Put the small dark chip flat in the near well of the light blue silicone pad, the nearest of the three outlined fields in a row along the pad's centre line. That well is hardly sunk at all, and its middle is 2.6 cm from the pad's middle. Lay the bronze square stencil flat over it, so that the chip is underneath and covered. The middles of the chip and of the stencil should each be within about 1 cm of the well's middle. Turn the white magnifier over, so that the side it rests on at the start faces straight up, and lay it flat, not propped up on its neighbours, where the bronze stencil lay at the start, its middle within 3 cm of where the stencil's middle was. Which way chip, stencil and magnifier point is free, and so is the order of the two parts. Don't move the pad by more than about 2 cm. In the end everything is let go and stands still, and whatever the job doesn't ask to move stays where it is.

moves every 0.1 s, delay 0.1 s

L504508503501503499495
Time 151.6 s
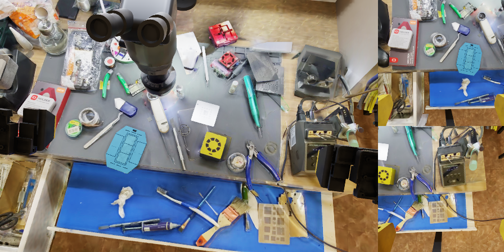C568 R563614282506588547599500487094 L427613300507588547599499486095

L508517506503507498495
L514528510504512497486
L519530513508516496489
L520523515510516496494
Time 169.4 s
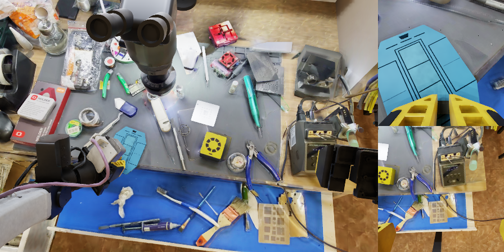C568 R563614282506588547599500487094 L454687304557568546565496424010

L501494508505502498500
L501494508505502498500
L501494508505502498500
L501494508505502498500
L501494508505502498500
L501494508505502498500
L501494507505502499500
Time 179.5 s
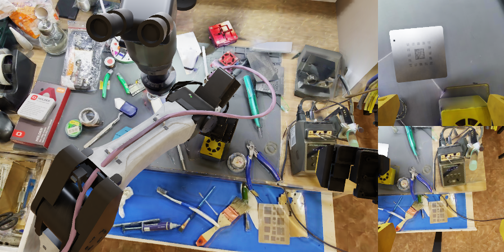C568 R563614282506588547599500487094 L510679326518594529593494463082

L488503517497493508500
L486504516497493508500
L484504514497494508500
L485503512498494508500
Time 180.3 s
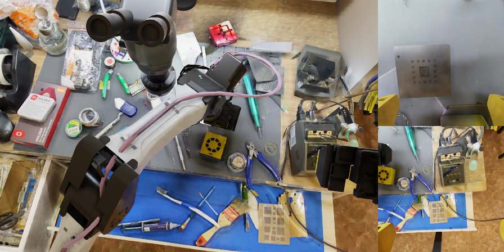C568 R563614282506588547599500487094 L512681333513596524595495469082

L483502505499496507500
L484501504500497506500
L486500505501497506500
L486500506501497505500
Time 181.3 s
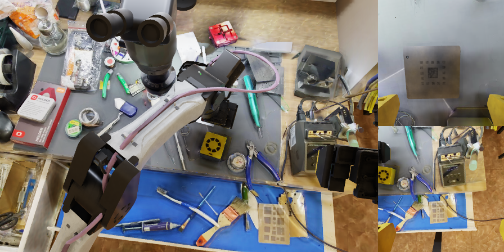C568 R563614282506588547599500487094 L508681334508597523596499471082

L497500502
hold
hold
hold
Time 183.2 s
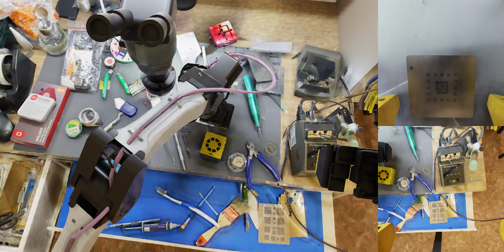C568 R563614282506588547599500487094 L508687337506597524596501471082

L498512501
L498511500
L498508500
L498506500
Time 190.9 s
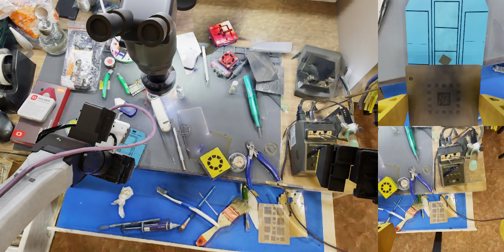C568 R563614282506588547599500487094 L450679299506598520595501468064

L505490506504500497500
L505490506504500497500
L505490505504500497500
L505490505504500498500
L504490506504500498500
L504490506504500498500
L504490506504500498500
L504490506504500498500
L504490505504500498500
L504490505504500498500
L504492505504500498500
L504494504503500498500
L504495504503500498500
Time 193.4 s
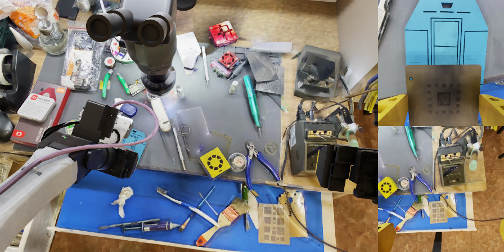C568 R563614282506588547599500487094 L452682304507597524595501468064

L505514503
L504511501
L504512500
L504512499
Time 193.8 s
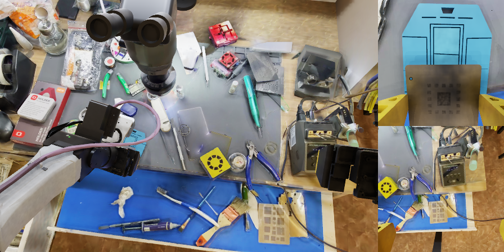C568 R563614282506588547599500487094 L452684305507597525595501468064

L503513498
L503511498
L503508499
L503506499
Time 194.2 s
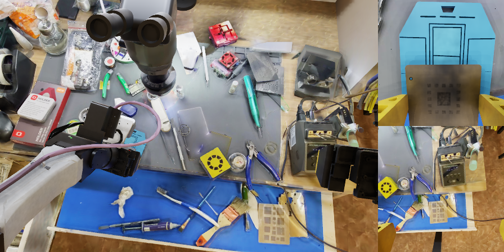C568 R563614282506588547599500487094 L452686305507597525595501468064

L503506498
L503506497
L503506497
L503506497
L503506497
L503506497
L502506498
L501504498
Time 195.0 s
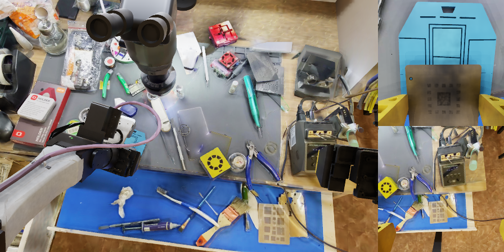C568 R563614282506588547599500487094 L452687305507597524595501469064

L502502499
hold
hold
hold
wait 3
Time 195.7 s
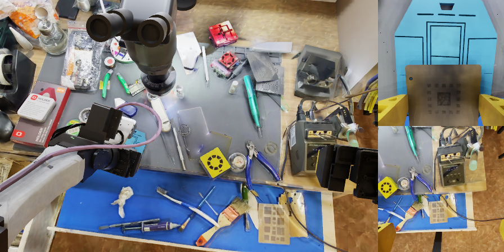C568 R563614282506588547599500487094 L453687305508597524595500469064

hold
hold
L500500500499500500522
L500500500499500500522
L500500500500500500514
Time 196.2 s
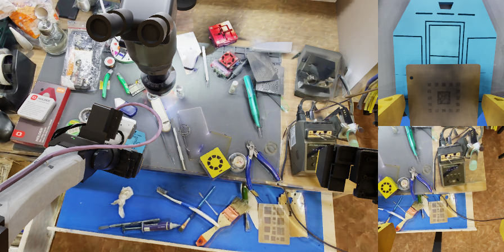C568 R563614282506588547599500487094 L453687305508597524595500469084

hold
L499498501
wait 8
R497503501499496499500 L500493500
R493506502499492498500 L501487501
R488512504498485497500 L499475500
R483517507497480495500 L498464502
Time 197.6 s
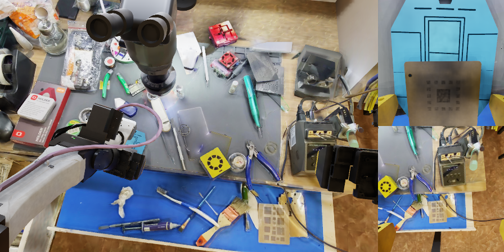C568 R562615282505589545600498491094 L452687304507597522595500469085

R478518509497475494500 L492455500504498496500
R477517510498473494500 L486453495504496492500
R479517509498474494500 L476458487504493488496
R481517509498475494500 L472463483504492485500
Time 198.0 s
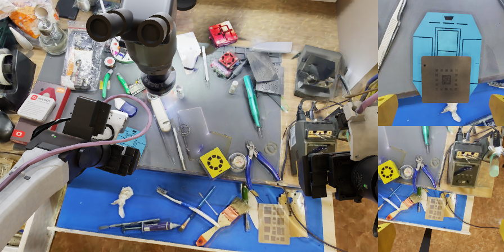C568 R556621284500591542599493515094 L449672304512595529596496473084

R484514508498480496500 L479475483503495487500
R484514508498480496495 L481478481503496486500
R484516508498479496495 L482478481503497485500
R484515507498481497500 L483479484503497487500
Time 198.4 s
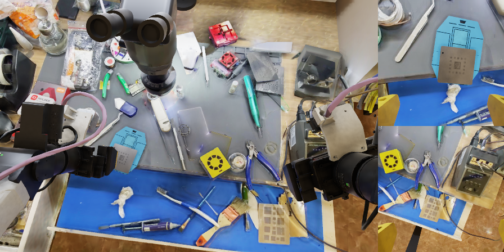C568 R551625286496592540593489534090 L440664300522590536597483482081

R484516507497480497500 L483475484505497486493
R483516508497479496500 L484475482505497484493
R484515506497481497500 L485478483504497485500
R483516505497480497500 L486476482505498485500
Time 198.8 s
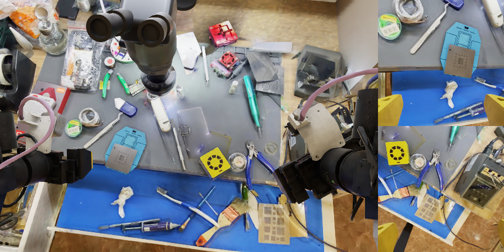C568 R547629288493593536585487551090 L431656296529584545595472490075

R483517505497480496500 L486474482506498483500
R484515505497482497500 L487475485506498485500
R482518506496479497500 L496479492506501490500
R481519506496477496500 L506483498505505494500
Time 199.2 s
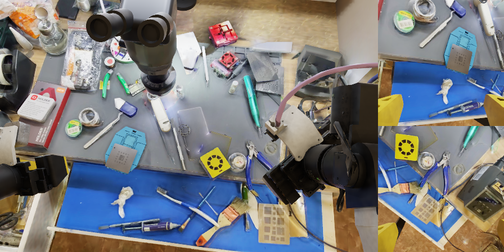C568 R543633289491594533574485565090 L425651291536579550591460496075

R478522506495474495500 L507487500504505497500
R477524506495473495500 L505489501504504498500
R478524506495473494495 L503490502503503499500
R479524505495473494495 L503491502503502499500
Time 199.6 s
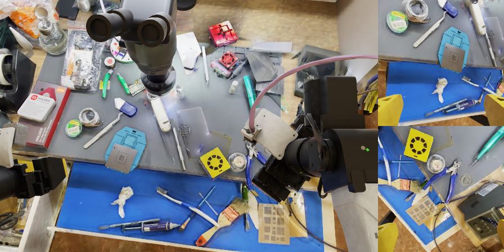C568 R536639292488596526555485582088 L426650291540577549590458493075

R479523505495473494500 L502491502503502499500
R481523504495473493500 L502491503503502499500
R481523504495472493500 L502491502503502499500
R481523504495472493500 L502491503503502499500
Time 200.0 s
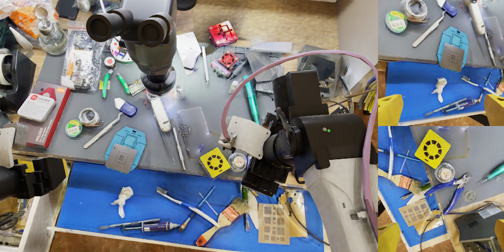C568 R529645294487597519531486594085 L427650291540577549590458493075

R482522505495472493500 L502491503503501499500
R483521505496472493500 L501491503503501499500
R484520506496472493500 L501491503503501499500
R485519506497472493500 L502491503503501499500
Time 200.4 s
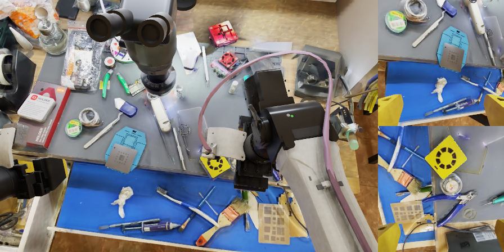C568 R523653296489599511504490599085 L427650291540577549590458493075

R484522507497472493495 L502491503503501499500
R484526506496472493495 L501491503503501499500
R485529507496474493500 L501491503503501499500
R488529506496476494500 L502491503503501499500
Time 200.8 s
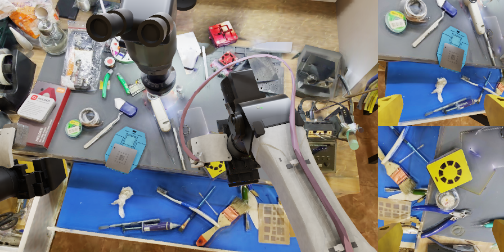C568 R518661298492600505478494597081 L427650291540577549590458493075

R490525505497480495500 L502491503503501499500
R495516503498486496500 L501491503503501499500
R496514501498488496500 L501491503503501499500
R497514500498489496500 L502491503503501499500
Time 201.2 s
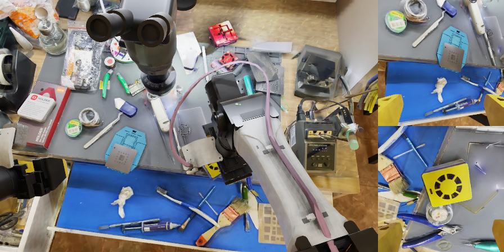C568 R515667300495600503463495593081 L427650291540577549590458493075

R497516499497489496500 L502491503503501499500
R497516497496490497500 L501491503503501499500
R498515496495491497500 L501491503503501499500
R499515495495492497500 L501491503503501499500
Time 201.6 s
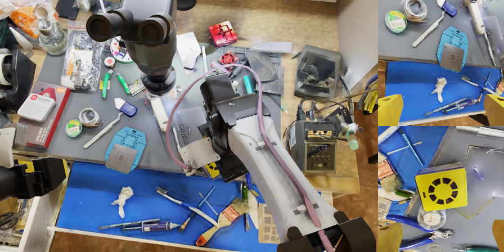C568 R514670302496600503456495590081 L427650291540577549590458493075

R499515494495492496500 L501491503503501499500
R498514494496493496500 L501491503503501499500
R499511494496494497500 L501492502503501499500
R500509493496496497500 L501495501
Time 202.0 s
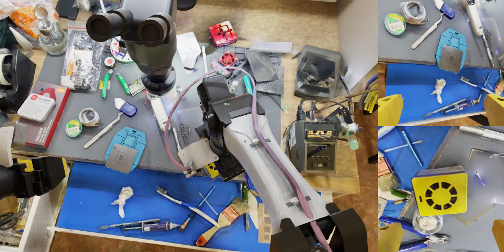C568 R513673302497600503451496587081 L427649291541576550590457491075

R502508492495497498500 L501498500
R502508491495497498500
R502508491495497498500
R502508491495498498500
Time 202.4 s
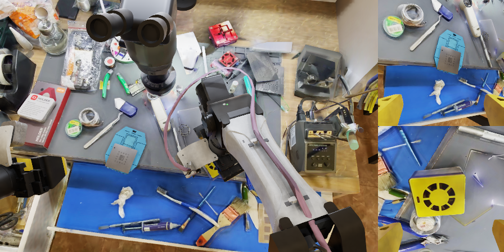C568 R513673303497600504450496587081 L427648291542576551590457491075

R502508490495498498500
R502508490494498498500
R502508490494498498500
R502508490494498497500
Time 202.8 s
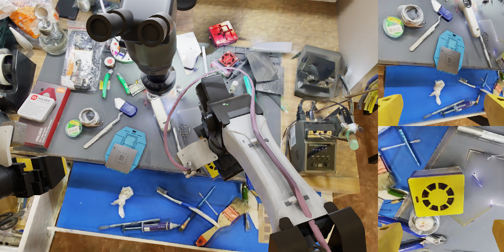C568 R513673303497600504450496587081 L427648291542575551590457491075

R502507490494499498500
R502507490495499498500
R502506490495499498500
R502506490495498498500
R502506490495499498500
R502506490495499498500
R502506490495499498500
R502506490495499498500
R502506490495499498500
R502506490495499498500
R502506491495499498500
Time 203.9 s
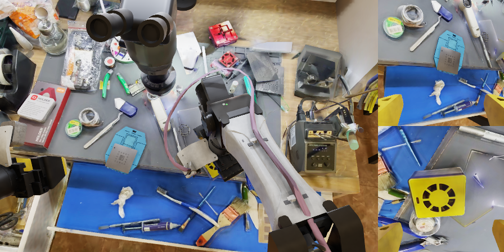C568 R513674302498600502450497587081 L427648291541575551590457491075

R501504493496499498500
R501502496
R501500497
hold
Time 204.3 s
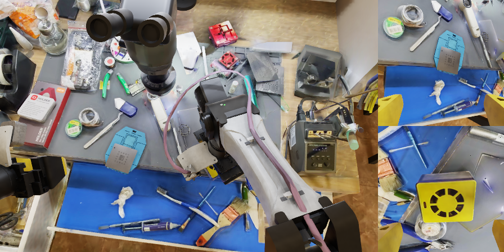C568 R513675301499600499450500586081 L427648291541575551590457491075

hold
R500503499
R500507500
R500514501
R499520503
R498516505
